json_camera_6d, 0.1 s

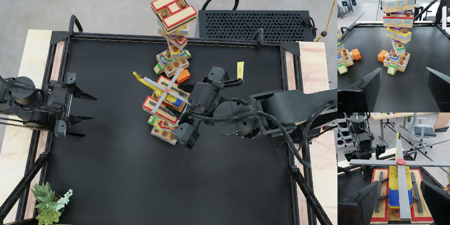R 19 -32 621, -79 -31 53, 49 -84 23, 55. L -234 -12 795, 94 15 30, -6 96 -29, 56. Camera 959, 0 -28 -96
{"right": {"position": [0.019, -0.032, 0.621], "rotation": [-0.374, -0.445, -0.814, 0.491, -0.839, 0.233], "gripper": 0.055}, "left": {"position": [-0.234, -0.012, 0.795], "rotation": [0.330, -0.251, -0.910, -0.060, 0.957, -0.285], "gripper": 0.056}}

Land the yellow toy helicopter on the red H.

{"right": {"position": [0.026, -0.032, 0.607], "rotation": [-0.370, -0.450, -0.813, 0.494, -0.836, 0.237], "gripper": 0.055}, "left": {"position": [-0.234, -0.012, 0.795], "rotation": [0.331, -0.251, -0.910, -0.061, 0.956, -0.286], "gripper": 0.057}}
